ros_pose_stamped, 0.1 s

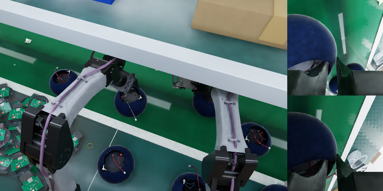R 572 -109 144, 46 13 -88, 85 22 48, 14. L 459 178 145, 46 -8 -88, 87 -16 47, 13. Camera 60 -17 809, 48 19 -85, 37 -93 0
right_pose: {position: {x: 0.5720, y: -0.1087, z: 0.1439}, orientation: {x: 0.594, y: 0.766, z: 0.197, w: 0.148}}
right_gripper: {position: 0.0138}
left_pose: {position: {x: 0.4592, y: 0.1779, z: 0.1448}, orientation: {x: 0.745, y: 0.622, z: 0.156, w: 0.187}}
left_gripper: {position: 0.0135}

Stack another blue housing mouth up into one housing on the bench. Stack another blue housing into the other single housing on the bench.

right_pose: {position: {x: 0.5727, y: -0.1087, z: 0.1549}, orientation: {x: 0.592, y: 0.763, z: 0.207, w: 0.156}}
right_gripper: {position: 0.0000}
left_pose: {position: {x: 0.4607, y: 0.1770, z: 0.1562}, orientation: {x: 0.742, y: 0.620, z: 0.162, w: 0.197}}
left_gripper: {position: 0.0000}
